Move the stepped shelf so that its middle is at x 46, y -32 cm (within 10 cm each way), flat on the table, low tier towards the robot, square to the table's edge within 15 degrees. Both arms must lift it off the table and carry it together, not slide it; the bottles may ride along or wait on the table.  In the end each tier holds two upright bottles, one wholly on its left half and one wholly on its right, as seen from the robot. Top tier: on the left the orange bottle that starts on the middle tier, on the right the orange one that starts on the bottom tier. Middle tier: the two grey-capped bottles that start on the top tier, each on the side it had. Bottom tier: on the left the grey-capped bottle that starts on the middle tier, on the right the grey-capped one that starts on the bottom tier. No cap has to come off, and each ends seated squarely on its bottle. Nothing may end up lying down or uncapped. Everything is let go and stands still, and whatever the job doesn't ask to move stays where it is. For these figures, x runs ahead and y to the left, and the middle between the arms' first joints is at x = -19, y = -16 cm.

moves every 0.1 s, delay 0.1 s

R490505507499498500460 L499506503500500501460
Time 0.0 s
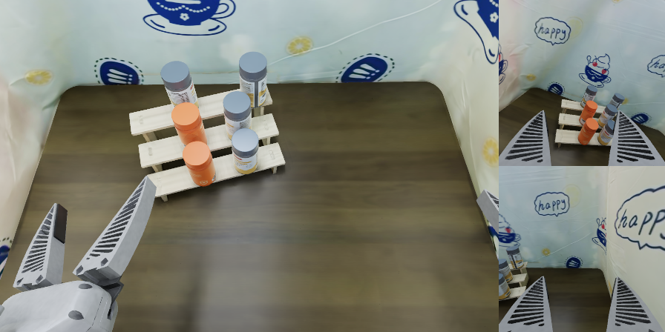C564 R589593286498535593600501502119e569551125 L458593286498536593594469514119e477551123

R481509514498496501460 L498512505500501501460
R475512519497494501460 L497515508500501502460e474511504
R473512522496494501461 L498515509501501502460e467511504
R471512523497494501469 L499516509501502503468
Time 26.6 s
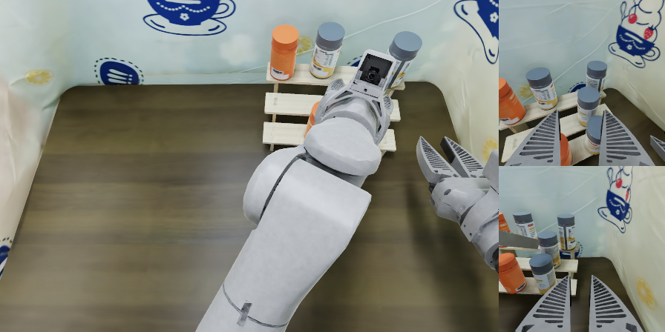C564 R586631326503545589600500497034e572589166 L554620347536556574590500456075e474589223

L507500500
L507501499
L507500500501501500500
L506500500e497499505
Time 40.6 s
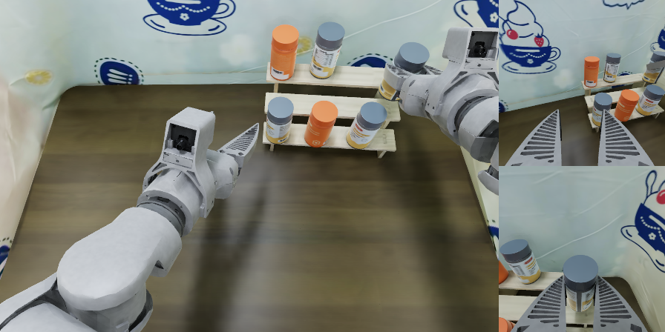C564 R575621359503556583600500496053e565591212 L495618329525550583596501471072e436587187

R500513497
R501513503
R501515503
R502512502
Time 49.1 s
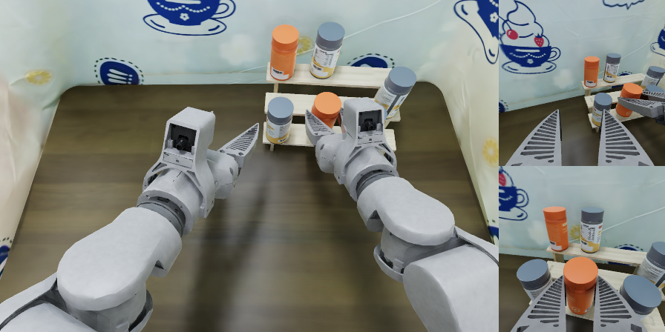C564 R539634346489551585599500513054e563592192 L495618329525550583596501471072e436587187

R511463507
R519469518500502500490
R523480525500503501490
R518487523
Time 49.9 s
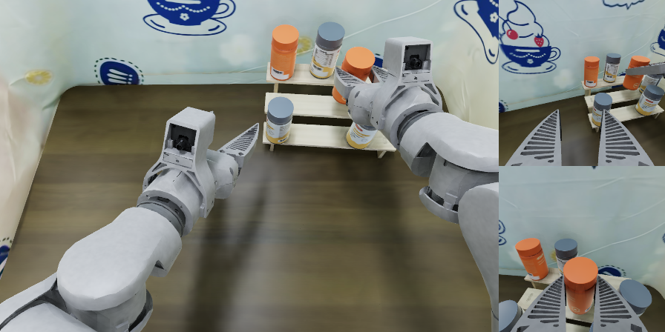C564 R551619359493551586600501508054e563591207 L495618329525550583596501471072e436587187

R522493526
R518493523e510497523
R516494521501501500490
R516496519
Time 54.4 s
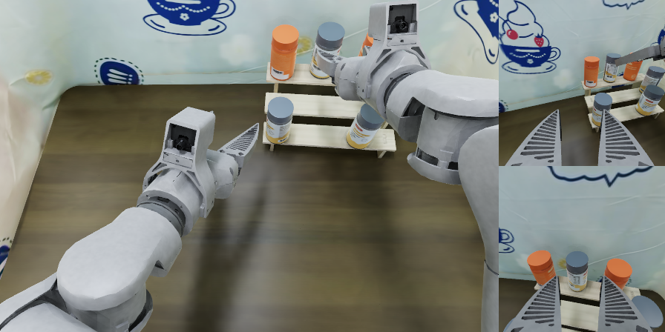C564 R544612363493555583600500509075e560588218 L495618329525550583596501471072e436587187

R495497504
R497498502
R498498502
R499497502
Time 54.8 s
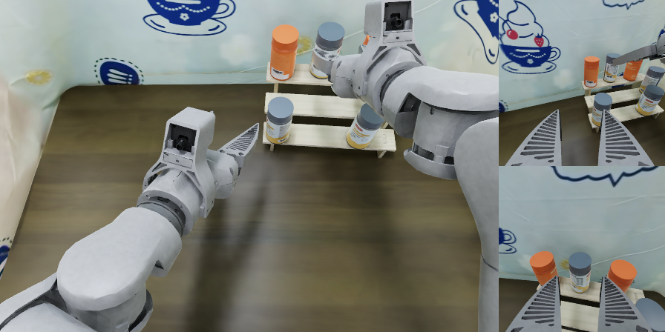C564 R543612364492556583600501509075e559587219 L495618329525550583596501471072e436587187

R499497501
R499497501
R499497501
R499497501
R499498501
hold
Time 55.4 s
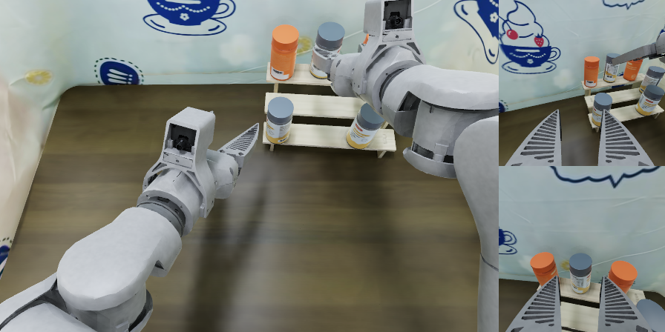C564 R543611364492555583600501510075e559587219 L495618329525550583596501471072e436587187

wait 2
R499505508
R499511517
R499516523
R499517526
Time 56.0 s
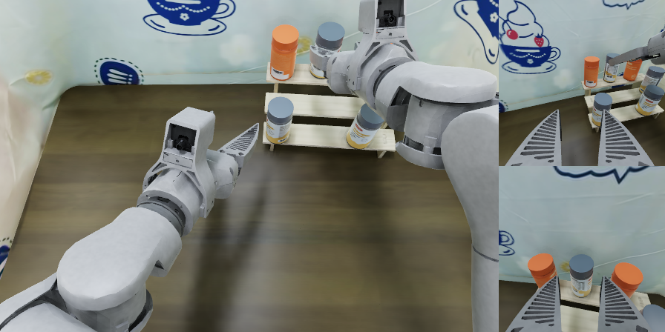C564 R542614368491555583600501510075e559586221 L495618329525550583596501471072e436587187

R499517524
R500514520
R501509512e508499509
R501507509e508500508
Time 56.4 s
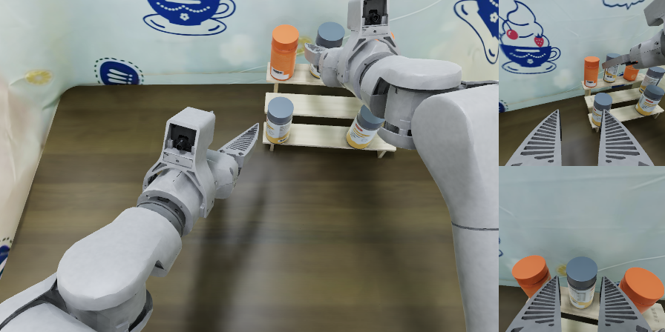C564 R541620376491555583600501510075e560584226 L495618329525550583596501471072e436587187

R503508510
R502506506500500499466
R500502502500500499466
R500500501500500500483
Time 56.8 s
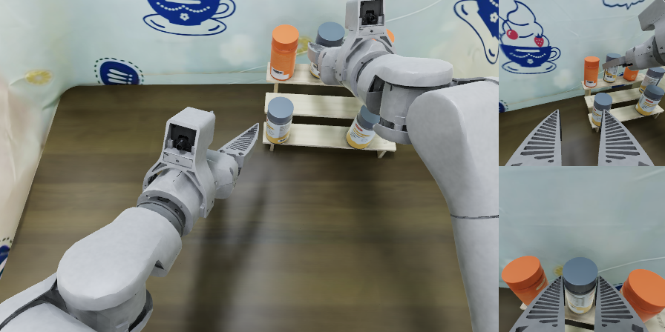C564 R541622379492555583600501509056e561584228 L495618329525550583596501471072e436587187

R501501500500500500488
R501501500500500500488
R501501500500500500488
R500496500
R500492500
R501487500
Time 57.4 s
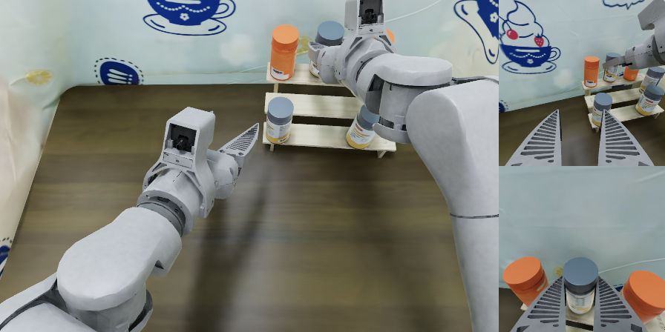C564 R541621379492555583600501510054e561584229 L495618329525550583596501471072e436587187

R501485500
R501490500
R500496499
hold
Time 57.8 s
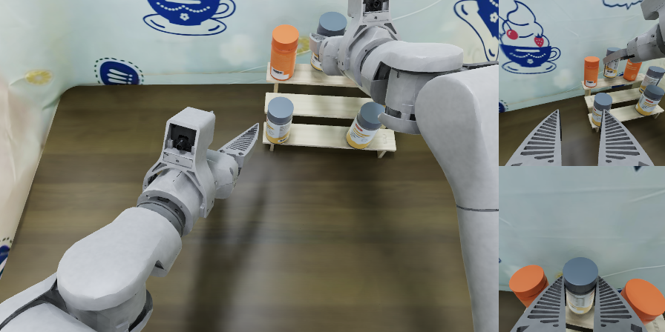C564 R541617379492555583600501510054e561583230 L495618329525550583596501471072e436587187

hold
hold
hold
hold
hold
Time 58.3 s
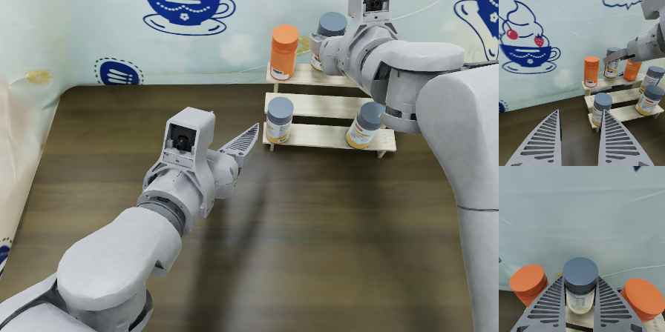C564 R541617379492555583600501510054e561583230 L495618329525550583596501471072e436587187

hold
R497500491
R494500481
R489504470500501500490
R487506464
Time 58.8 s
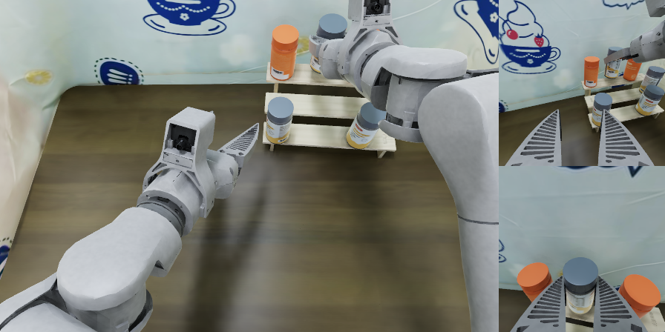C564 R540616375492555583600501509054e560584226 L495618329525550583596501471072e436587187

R490507471
R492514476499501500490
R492519478499502499490
R492515484e504506484
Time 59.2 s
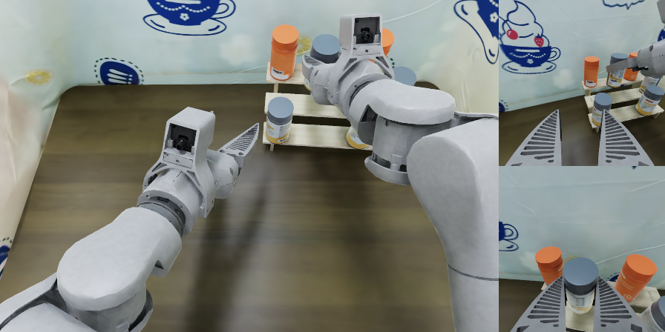C564 R536619364493555583600501507054e558587217 L495618329525550583596501471072e436587187

R497515494e509505493
R501516501
R500518502
R498515501
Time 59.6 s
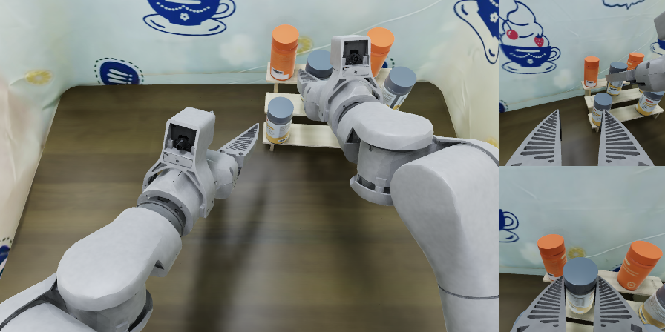C564 R535624362495555583600500506054e559589214 L495618329525550583596501471072e436587187

R498511501
R498510500
R498508500
R498508499
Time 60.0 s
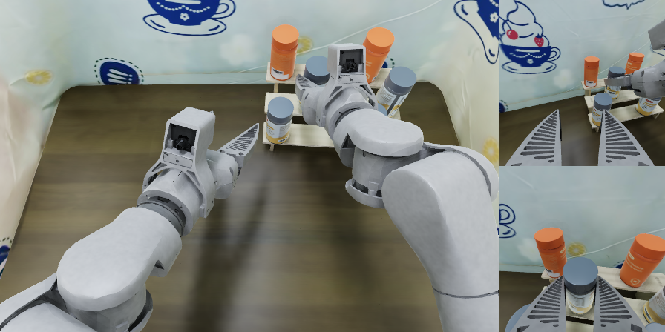C564 R535629363494556583600501506054e560589213 L495618329525550583596501471072e436587187

R499507499
R499507499e508503499
R499507499e508503500
R501504501501500500519
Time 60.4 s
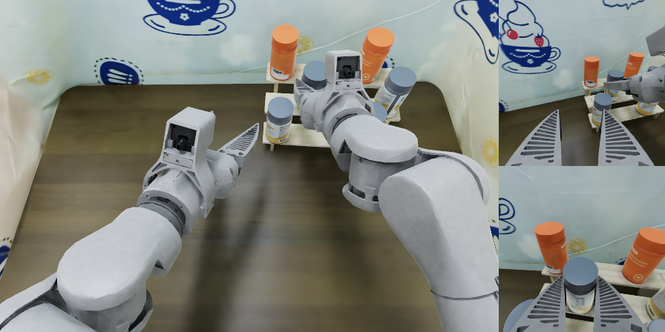C564 R534632362494556583600501507054e561589213 L495618329525550583596501471072e436587187

R500501502501501500519
R499501500500500500515
R498500500
hold
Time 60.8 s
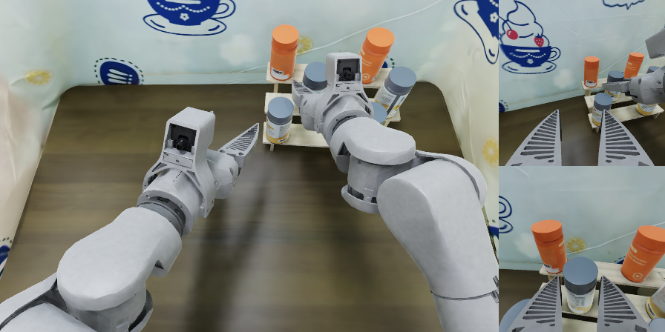C564 R535632362495555583600501506071e562590213 L495618329525550583596501471072e436587187

hold
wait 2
R500495491
R500489483
R502484471
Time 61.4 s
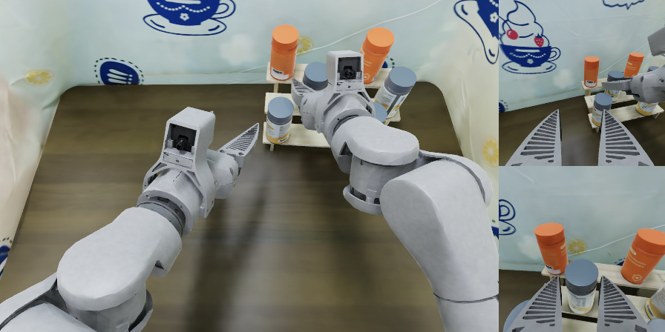C564 R535630361494555583600501506071e562590211 L495618329525550583596501471072e436587187

R503481463
R507480460499498500500
R510480460499496500500
R513484467500495499500
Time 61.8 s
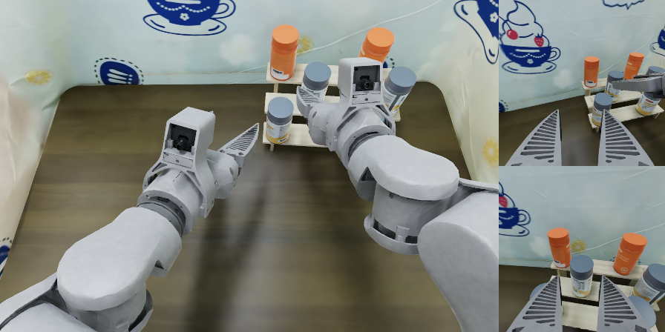C564 R536621348492555583600501509071e563592202 L495618329525550583596501471072e436587187

R512489474500496499500
R509497486
R504501495
R502503498
